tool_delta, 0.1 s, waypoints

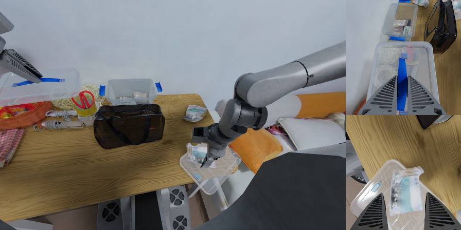R 216 561 296, 3 98 17, 12 -17 98, 105. L -478 364 468, 34 92 20, 40 5 -91, 23. Base. Head -15 49. Camera 633, 10 73 68, 99 -14 0

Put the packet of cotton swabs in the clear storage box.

R501502516498501503502 L500500500500500500496 B500500500 E500499
